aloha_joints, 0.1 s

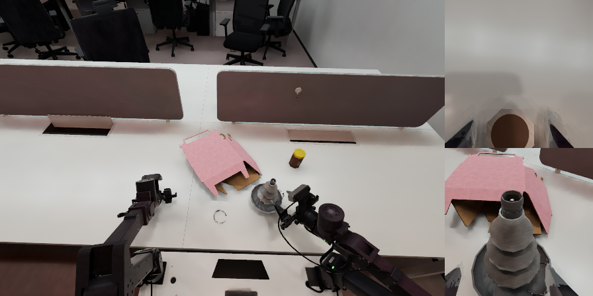R joints 40 27 21 -13 5 -1, 213 -144 164, 76 54 -37, 59 -81 1, 70. L joints 10 66 22 -5 0 1, 284 348 28, 63 10 -77, 16 -99 0, 58. Camera -100 75 817, 64 0 -77, 2 -100 2
[0.177, 1.144, 0.390, -0.079, 0.005, 0.012, 0.66, 0.695, 0.479, 0.370, -0.232, 0.086, -0.010, 0.79]

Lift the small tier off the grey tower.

[0.178, 1.079, 0.423, -0.180, 0.006, 0.012, 0.67, 0.836, 0.758, 0.364, 0.076, 0.369, 0.103, 0.79]
